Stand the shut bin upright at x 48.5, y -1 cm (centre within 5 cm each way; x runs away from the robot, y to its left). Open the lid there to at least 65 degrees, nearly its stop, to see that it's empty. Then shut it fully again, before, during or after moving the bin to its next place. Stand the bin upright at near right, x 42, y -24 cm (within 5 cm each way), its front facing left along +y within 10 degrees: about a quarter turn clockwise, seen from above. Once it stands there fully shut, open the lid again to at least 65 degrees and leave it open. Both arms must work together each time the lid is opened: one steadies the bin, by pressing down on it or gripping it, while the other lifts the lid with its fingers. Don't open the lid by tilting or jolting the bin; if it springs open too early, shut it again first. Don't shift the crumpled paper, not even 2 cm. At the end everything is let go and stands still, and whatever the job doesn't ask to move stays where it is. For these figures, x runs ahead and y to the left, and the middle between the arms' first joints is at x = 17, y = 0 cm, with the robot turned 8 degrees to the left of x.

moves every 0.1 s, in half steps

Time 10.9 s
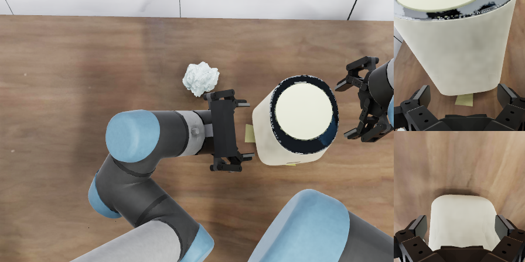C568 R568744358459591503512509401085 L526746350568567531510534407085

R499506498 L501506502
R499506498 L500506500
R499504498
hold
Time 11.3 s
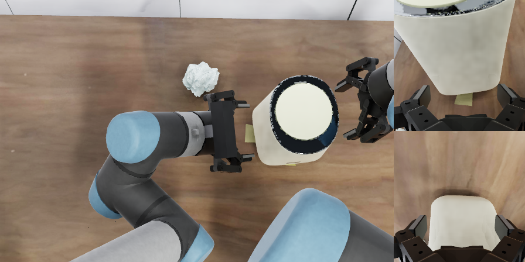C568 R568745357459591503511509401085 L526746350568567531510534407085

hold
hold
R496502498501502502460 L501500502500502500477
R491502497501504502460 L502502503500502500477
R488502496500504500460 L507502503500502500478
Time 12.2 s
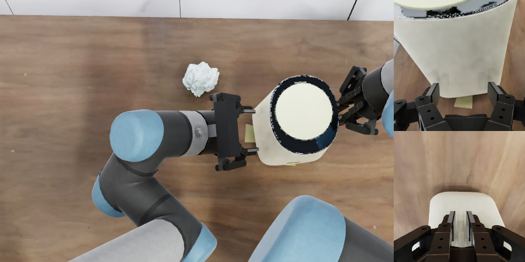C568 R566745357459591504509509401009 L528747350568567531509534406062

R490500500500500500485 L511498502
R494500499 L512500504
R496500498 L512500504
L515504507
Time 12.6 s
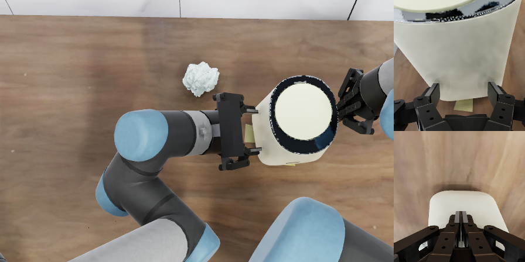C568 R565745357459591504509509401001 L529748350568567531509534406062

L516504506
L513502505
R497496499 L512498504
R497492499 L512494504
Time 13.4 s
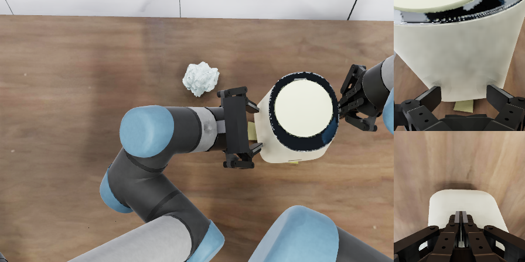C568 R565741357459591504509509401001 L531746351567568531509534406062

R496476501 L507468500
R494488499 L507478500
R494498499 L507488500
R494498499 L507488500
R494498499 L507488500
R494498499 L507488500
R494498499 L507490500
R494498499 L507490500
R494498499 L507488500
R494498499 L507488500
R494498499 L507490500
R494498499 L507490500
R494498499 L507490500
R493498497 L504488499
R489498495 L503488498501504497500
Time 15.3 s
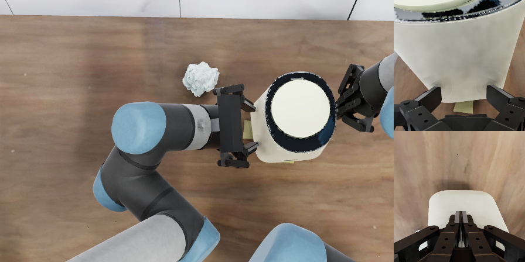C568 R563739355459591505506508401001 L528743350568567529506534406062

R466500479501508502499 L476490490501510497500
R465500481501508502499 L476490490502508499500
R464498479500508500499 L476490490502510499500
R468498481500506500499 L478492489502508499500
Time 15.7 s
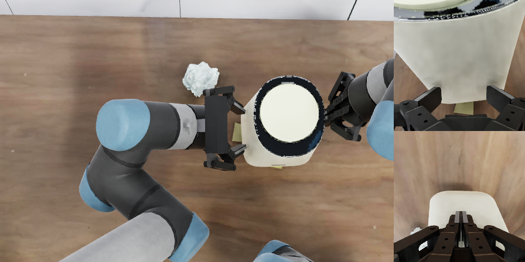C568 R558739352460591508501509400001 L524743349570567525501534406062

R468498481499506503499 L478492489501510497500
R468500481499508503499 L476492490501508497500
R466500479501508502499 L474492491501510497500
R469498480500508500499 L476494490502508499500
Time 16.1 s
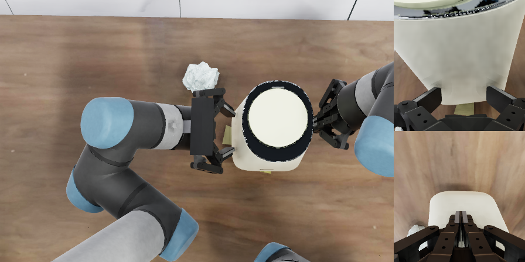C568 R553739348460591510496509400001 L519743347571567522497534406062

R468498481500506500499 L478494489500510500500
R468498481498506501499 L478494489500508500500
R466500479501506502499 L476494490502508499500
R470498482501508502499 L479492490502508499500
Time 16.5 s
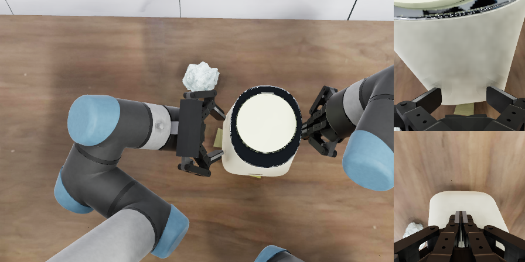C568 R548739345461591511492509401001 L514743346572567518493534406062

R470500482501508502499 L476492490502508499500
R469498483500508500499 L476492490501510497500
R466500479500506500499 L476492490501510497500
R469498483500506500499 L479494490502508499500
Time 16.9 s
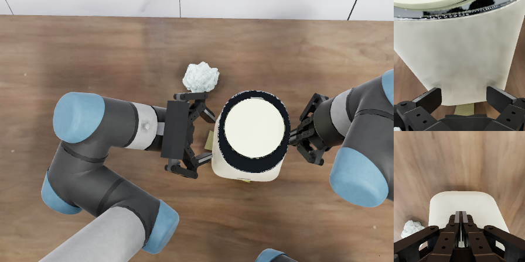C568 R544739342462591513487509401001 L510743344573567515488534407062

R470500482501506502499 L479494490500508500500
R470498482501508502499 L479492490502508499500
R468498478501508502499 L476492490501510497500
R470498482500506500499 L479492490502508499500
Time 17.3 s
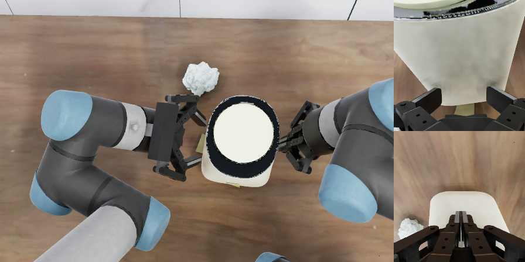C568 R539739339462591515482509402001 L505743342574567511483534407062

R469498483500506500499 L477494491502508499500
R469498483500506500499 L478494489502508499500
R468498481501508502499 L476492490501510497500
R470500482501506502499 L479492488499508498500
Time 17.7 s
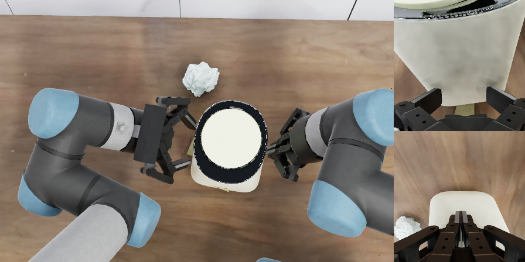C568 R534739336463591517478509403001 L501743341574567508479534408062

R470500482501506502499 L479494490500508500500
R470500482500506500499 L479494490502508499500
R469502480500508500499 L477496491502510499500
R470502482500508500499 L479494490501508497500
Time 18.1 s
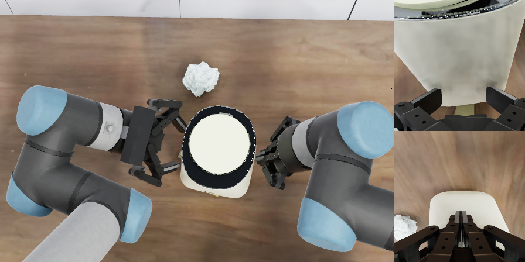C568 R529739332464591519473509404001 L496744339574567504475533409062

R474506484501506502499 L483498492502508499500
R478508486 L485502493502506499500
R483514490501502502499 L489508495
R485514493 L492510496
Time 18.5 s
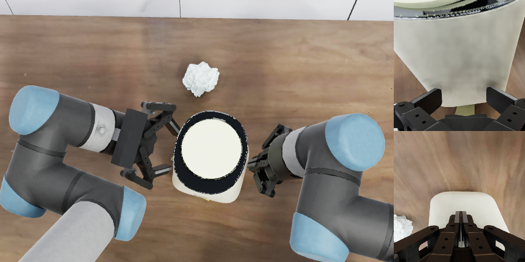C568 R526741330464591520471509405001 L493745338574567502472534410062

R491514497 L499510498
R494512499 L502510499
R497510499 L502508499
R497508499 L502506499
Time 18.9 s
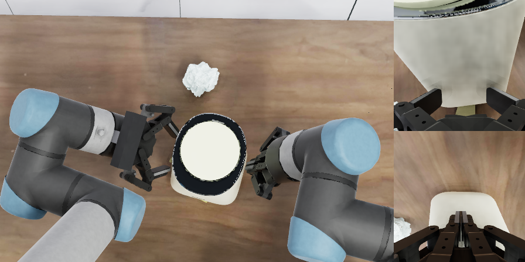C568 R526743330464591520470509405001 L493747338574567502472534410062

R497506499 L502504499
R497506499 L502504499
R497506499 L503504498
R497504499
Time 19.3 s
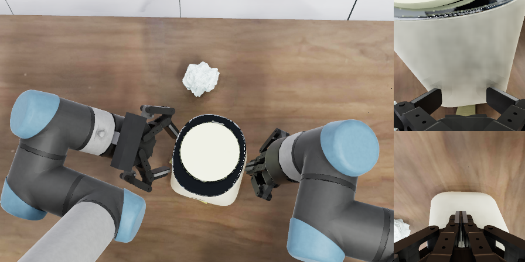C568 R526745330464591520470509405001 L493748338574567502472534410062

R497504499 L497498499
L492496498
R499502498 L486492500
R499502498 L484486501
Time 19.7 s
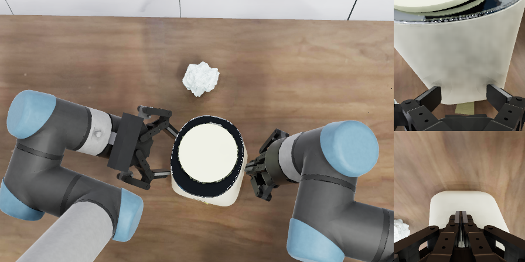C568 R526745330464591520470509405001 L491748338574567502472534410062

R508498497 L481484504
R514494495 L480482506
R512482496499502498499 L486476500502500503523
R503474498501502497499 L491470494505498507523
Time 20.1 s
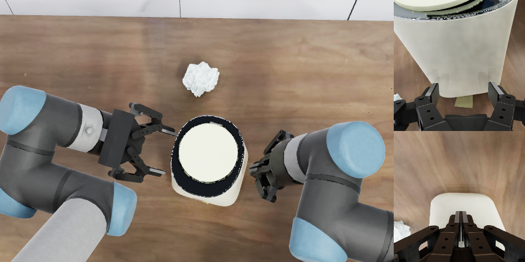C568 R527744329464591520470509405001 L488746338573568502472533410070

R497476499 L497472492505498507522
R499478498502500496499 L497474492505496507509
R500476500501500494499 L496472491504496509500
R500476500 L498474489504498509500
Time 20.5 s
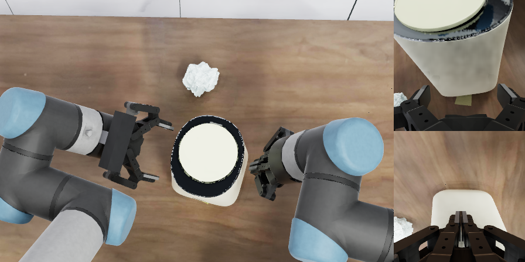C568 R527740329466592520470510405001 L487741336570572505472534410085

R498476501502500496499 L498474489504498509500
R497474499502500496499 L498472489504496509500
R498476501 L499474491503496508500
R500476500501500494499 L497474492503496508500
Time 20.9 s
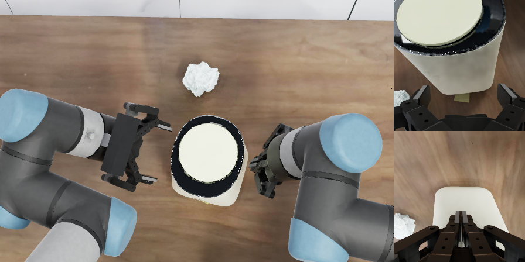C568 R527736329468593521470511405001 L487738334565575508472534410085

R500474500501500494499 L499472491504498509500
R499476498 L499472491506498508500
R499476498502500496499 L499472491504498509500
R499474498502500496499 L496472491504496509500
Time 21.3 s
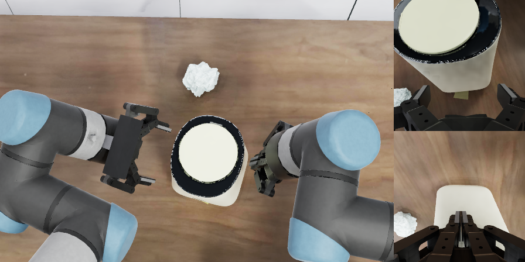C568 R527733329471593521470512405001 L486734333561579510471534410085

R500476500 L499472491503496508500
R498476501501500494499 L499472491503496508500
R498474501501502494499 L499470491503496508500
R498476501 L499472491503498508500
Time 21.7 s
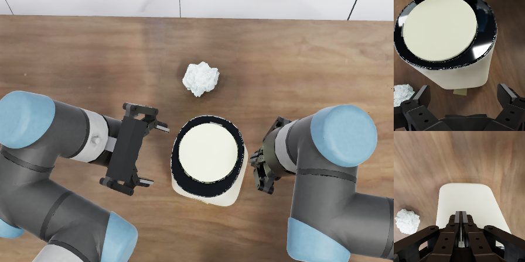C568 R526729329474594522470514406001 L485730331556582513472533410085

R500476500502500496499 L499472491506498508500
R499474498502500496499 L498472489504496509500
R499476498 L498472489506496508500
R498476497501500497499 L496472491503496508500
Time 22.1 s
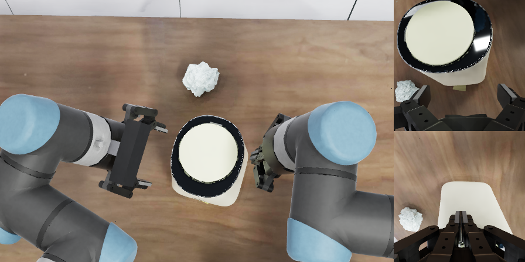C568 R526725328475594523470515406001 L485726329551585516472534410085

R496476498 L498470489504498509500
R496476498 L499472491503498508500
R496476498 L499474491504496509500
R495474496 L496470491504496509500
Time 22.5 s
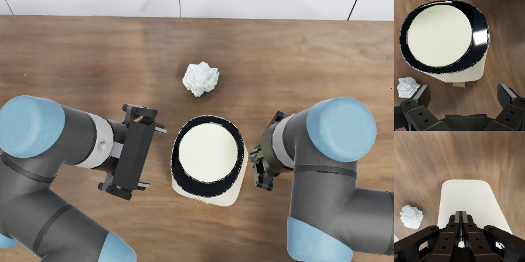C568 R526722328476594522470515406001 L484722327546587518471534410085

R495476496 L498472489505496507500
R494478495 L498472489505498507500
R494476495 L498472489504496509500
R495476496 L498472489504498509500
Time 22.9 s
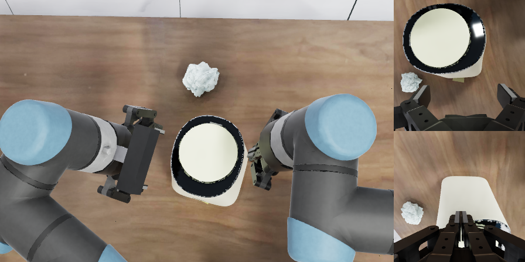C568 R525718327476594522470515406001 L484718325540589521471534410085

R496486498 L499484496
R500494500 L500492500
R500496500 L501494502
R500496500 L500494500
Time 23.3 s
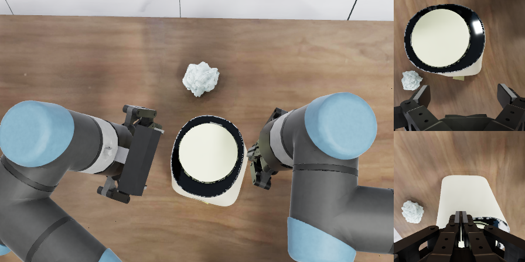C568 R524717327476594522470515406001 L483717325539590522471534411085

R500496500 L502496499
L500496500
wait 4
L502500499500498500500
L507502495497494499500
L512506489494490502500
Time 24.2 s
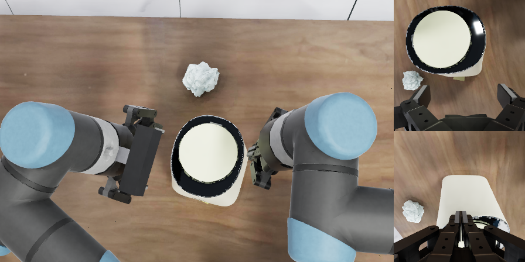C568 R524717327476594523470515406001 L484717325539589522473534410085

L517514483492486503500
L522518480491482504500
L526520475491476504500
L530522472489474505500
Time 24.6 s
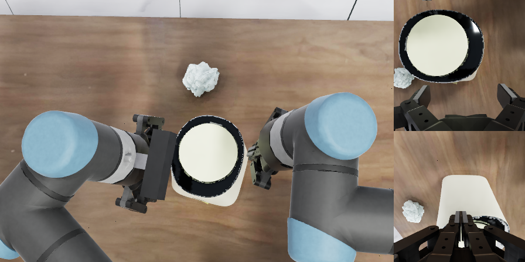C568 R524717327476594523470515406001 L488719321535591521484528405085

L530526470490472507500
L530526470492470506500
L529524468495468506500
L527522469496468505500
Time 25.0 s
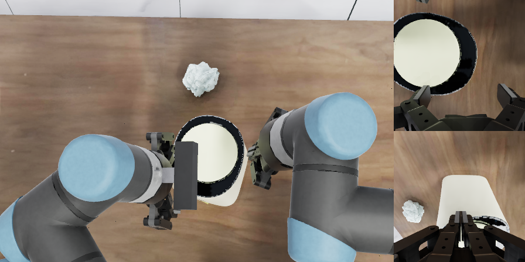C568 R524717327476594523470515406001 L494723316527593523501524403085

L527520472498470504500
L525520473498472501500
L523516474500476500500
L520516479502478499500
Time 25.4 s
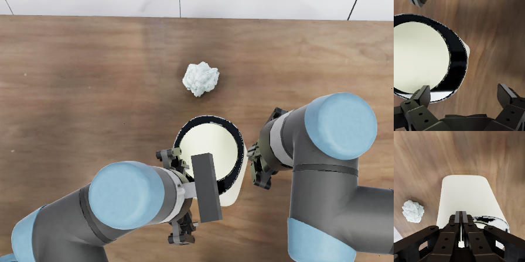C568 R524717327476594523470515406001 L499725311523594527517523404085

L516512481502482499500
L511512488502486499500
L506508491500492500500
L501506497
